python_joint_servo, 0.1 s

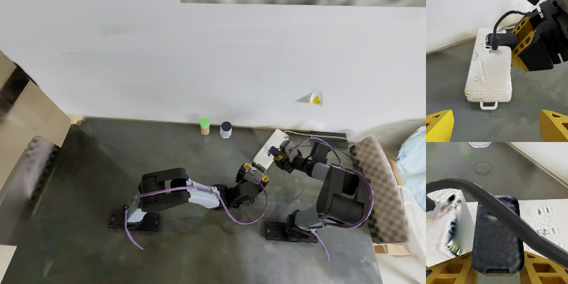R joints -17 90 31 -1 -51 -57, 311 -272 58, 53 65 -54, 79 -61 5, 28. L joints -78 120 62 33 -39 -16, 215 -172 92, 77 -54 -33, -58 -82 -1, 66. Camera -112 -8 930, 48 3 -88, 7 -100 0
right.servo_j([-0.305, 1.574, 0.542, -0.020, -0.895, -0.991])
right.gripper.move(0.028)
left.servo_j([-1.353, 2.102, 1.088, 0.575, -0.687, -0.280])
left.gripper.move(0.066)

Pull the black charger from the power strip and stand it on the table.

right.servo_j([-0.317, 1.572, 0.536, -0.109, -0.945, -1.048])
right.gripper.move(0.012)
left.servo_j([-1.352, 2.100, 1.091, 0.576, -0.688, -0.282])
left.gripper.move(0.064)
